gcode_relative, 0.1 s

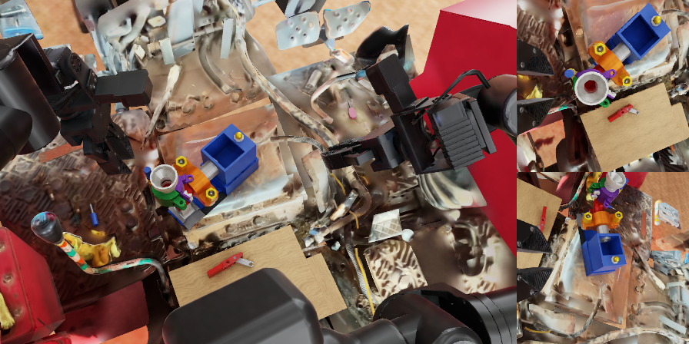R 340 -273 383, 44 40 -80, 32 -91 -28, 17. L 478 74 362, -17 -17 -97, -92 37 10, 28. Camera 7 4 1167, 41 -16 -90, -38 -93 0

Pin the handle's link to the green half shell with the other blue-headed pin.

T1 G91 G1 X0.0 Y0.0 Z0.0 A0.0 B0.0 C0.0 S16.8
T2 G91 G1 X-2.4 Y2.1 Z1.0 A0.2 B0.4 C4.1 S23.3
